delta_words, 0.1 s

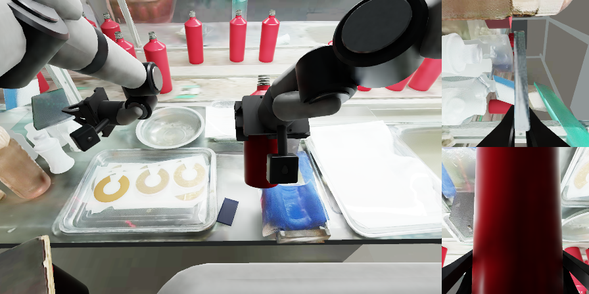R 81 281 327, -4 86 51, -100 -1 -6, 74. L -363 302 428, -100 2 9, -2 -100 0, 9. Base. Camera 467, -1 70 71, 100 1 0

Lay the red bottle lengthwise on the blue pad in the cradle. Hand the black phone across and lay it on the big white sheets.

R right 8 near 2 tipnear 4 cw 1 tipright 1 close 40 L right 14 up 2 near 3 cw 1 close 9 B500500500
